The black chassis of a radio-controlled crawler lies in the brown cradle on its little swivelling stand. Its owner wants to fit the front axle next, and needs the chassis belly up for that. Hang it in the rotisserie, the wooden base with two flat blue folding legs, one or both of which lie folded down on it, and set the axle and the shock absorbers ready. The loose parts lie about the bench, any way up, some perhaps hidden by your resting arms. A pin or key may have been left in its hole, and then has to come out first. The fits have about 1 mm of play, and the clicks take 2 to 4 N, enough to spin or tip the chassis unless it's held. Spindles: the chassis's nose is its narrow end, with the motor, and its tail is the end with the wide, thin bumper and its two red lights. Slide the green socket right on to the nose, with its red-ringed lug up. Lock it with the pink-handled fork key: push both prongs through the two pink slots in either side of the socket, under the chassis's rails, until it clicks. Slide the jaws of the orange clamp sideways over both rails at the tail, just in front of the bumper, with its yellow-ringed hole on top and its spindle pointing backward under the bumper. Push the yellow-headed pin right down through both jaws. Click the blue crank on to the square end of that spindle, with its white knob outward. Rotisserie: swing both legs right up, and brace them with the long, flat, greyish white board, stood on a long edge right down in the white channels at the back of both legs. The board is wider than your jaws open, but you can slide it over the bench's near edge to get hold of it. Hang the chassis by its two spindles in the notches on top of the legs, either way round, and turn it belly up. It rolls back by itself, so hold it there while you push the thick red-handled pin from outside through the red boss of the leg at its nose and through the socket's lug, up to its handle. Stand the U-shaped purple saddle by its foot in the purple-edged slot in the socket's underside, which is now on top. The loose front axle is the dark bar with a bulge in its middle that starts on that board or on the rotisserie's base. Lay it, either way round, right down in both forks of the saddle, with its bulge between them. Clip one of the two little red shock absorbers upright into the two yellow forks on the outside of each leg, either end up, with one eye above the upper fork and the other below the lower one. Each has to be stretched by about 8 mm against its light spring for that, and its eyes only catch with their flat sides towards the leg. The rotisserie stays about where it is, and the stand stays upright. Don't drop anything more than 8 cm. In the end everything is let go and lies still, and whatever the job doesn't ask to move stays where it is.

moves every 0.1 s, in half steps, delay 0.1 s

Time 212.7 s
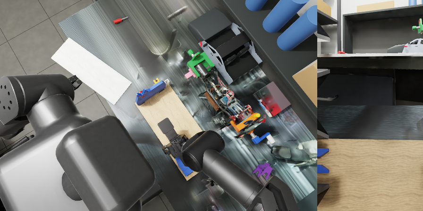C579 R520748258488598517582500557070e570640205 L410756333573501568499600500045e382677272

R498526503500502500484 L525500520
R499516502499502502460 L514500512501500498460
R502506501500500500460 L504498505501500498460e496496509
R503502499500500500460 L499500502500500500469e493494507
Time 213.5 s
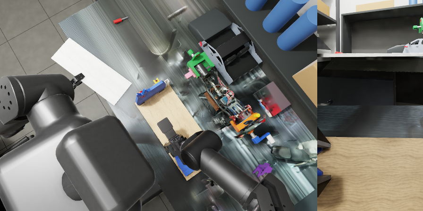C579 R519752259487598517583501556044e569643206 L414756336573500568500600500005e382677273

R502486497497500498490
R504470493495500497490
R511450491492500494490
R515438486488500492490
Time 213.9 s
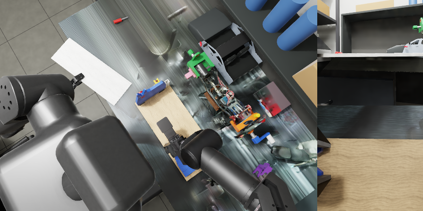C579 R519748258489598514583501556044e570641207 L414756336573500568500600500005e382677273

R517438482490498490490
R520442482491498492490
R522446479491500492490
R524448475491500492490
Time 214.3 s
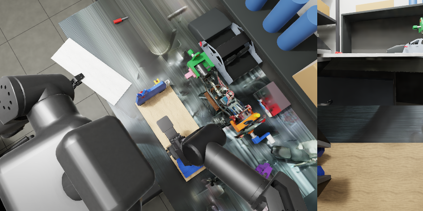C579 R522736253494600506583501556044e571632208 L414756336573500568500600500005e382677273

R526454472490500493490
R526458472490500493490e503452495
R530460467491500492490e501452491
R534460460490500490490
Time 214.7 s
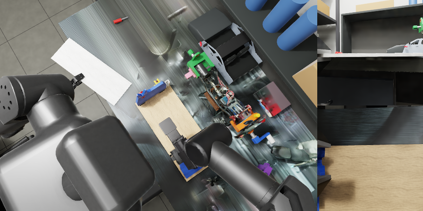C579 R526727248499600499583501556044e572624207 L414756336573500568500600500005e382677273

R533466462491500492490
R531474465493500493490
R534476460491500492490
R539476454488500492490
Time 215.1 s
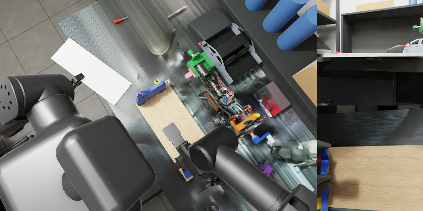C579 R531721240503600493582501557044e572617203 L414756336573500568500600500005e382677273

R535482456490502493490
R530488463493502493490
R530492463493500493490e497474486
R531494461492500494490e497472486
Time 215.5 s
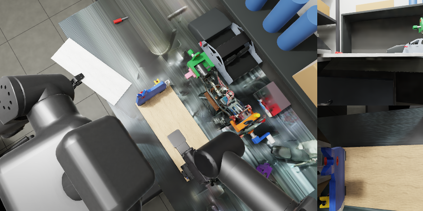C579 R537717232507599488582501557044e572613199 L414756336573500568500600500005e382677273

R530496463492502494490
R527498468493502493490
R524498472495500494490
R522500474493500496490
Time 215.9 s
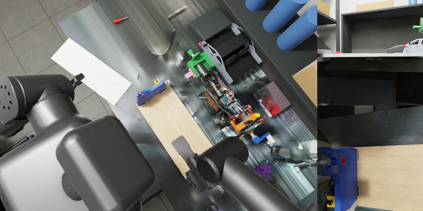C579 R541716226511598483582501557044e572610197 L414756336573500568500600500005e382677273

R516500484e497484498
R507500493e496486502
R507500497501500498527
R506500499501500498527
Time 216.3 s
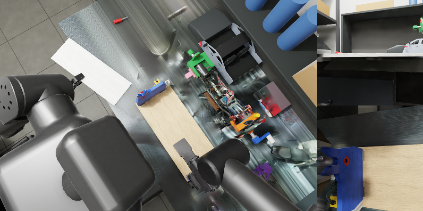C579 R543716224512597481582501557044e572608196 L414756336573500568500600500005e382677273

R503500499500502500523
R501498498500502500507
hold
hold
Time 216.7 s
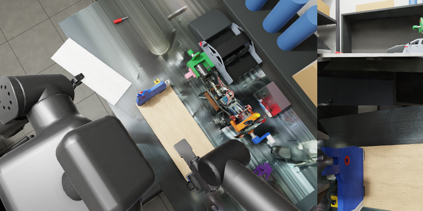C579 R543716223512597481583501556069e572608196 L414756336573500568500600500005e382676272

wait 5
R497482505 L502482501
R496464509 L502464501
R513458523505496496500 L514448507496502502496
R526460530509494494500e487454494 L527444514491504506496
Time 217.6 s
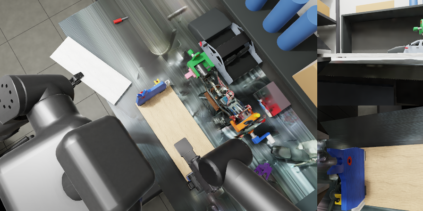C579 R543712224512597481583501556069e571605195 L414752337573502568498600499005e379672270

R547462544514492493479e489458478 L548428523487508508496e449420490
R568464553520490489479 L560420529483510510496e444408503
R567462555524494497473 L573414528479514513496
R558460549524496507484 L572412529478512514496
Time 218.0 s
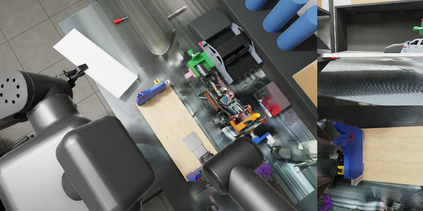C579 R552706232518598491579491560052e569599191 L422741342575514565491599489005e371659267

R547454544528500519491 L573408535481512514496
R537452537527504531500e478498393 L576410534482514512496e469420546
R534454528525506534500e478506408 L576410534482514512496e472420559
R535456524522506532500 L576414530480514515496
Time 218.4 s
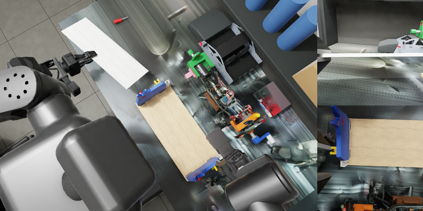C579 R562696243499599512580493559037e567599169 L438722350576535555477593472005e364642272

R525468517516506526500 L577414528480514515496
R520478513512504518500 L583414527481514514496
R510490507506502509500 L591422516480516515496
R507498500 L599428504482516516496e504464587
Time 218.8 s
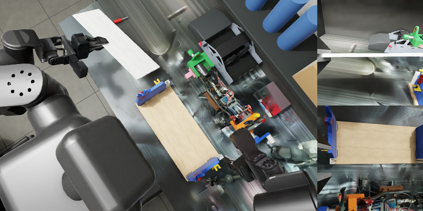C579 R566689246483596523582500557037e564602159 L453707356574553540463583458005e361632284

L608440487482518516496e511474597
L611454469480520518496
L611466457483520515496
L613472451485518512496
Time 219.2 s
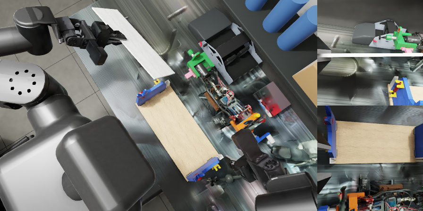C579 R566689246483596524582501557037e564602159 L473697353569569523447569450005e365629304

L612480445482518512496e562506629
L611480443484520513496e583500638
L605484441485520514496
L605484438485516514496
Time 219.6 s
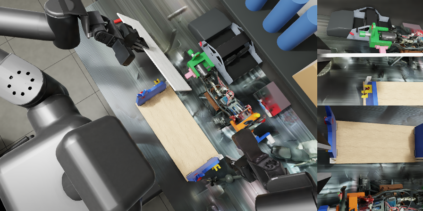C579 R566689246483596524582501557037e564602159 L495695342562579505435554448005e379630329

L603486434486514517496
L598486431489514519496
L591488426493508522496
L587492421494506523496
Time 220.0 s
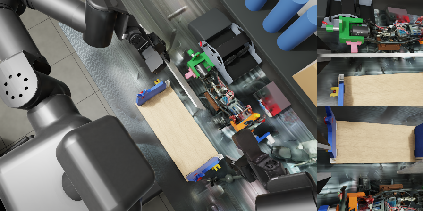C579 R566689246483596524582501557037e564602159 L511694330550586491424539447005e404629350

L580494414496504524496e688488529
L575496411496500527496e689506503
L571502399494500527496
L569502402496500527496
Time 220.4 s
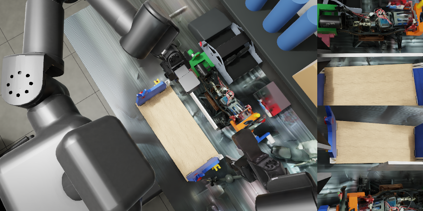C579 R566689246483596524582501557037e564602159 L527695310529595487418517446005e447625356

L559510410498498525496
L551516418498498521496
L533534438498498513496
L521548451498500506496e549514468
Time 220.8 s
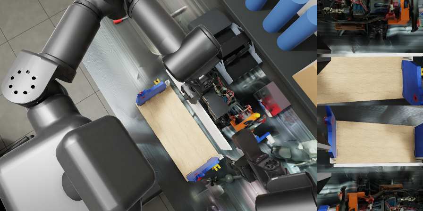C579 R566689246483596524582501557037e564602159 L538698292512598485417502444005e476628347

L506552466e528506480
L505544479
L502524489
L500508493
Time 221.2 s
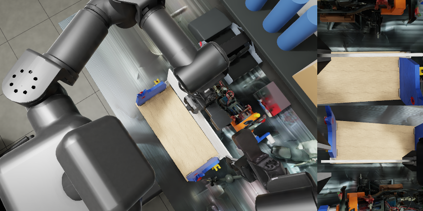C579 R566689246483596524582501557037e564602159 L539706287510598485417500444005e482631342

L504500498
L504500498
L504500498
L504500498
L504500498
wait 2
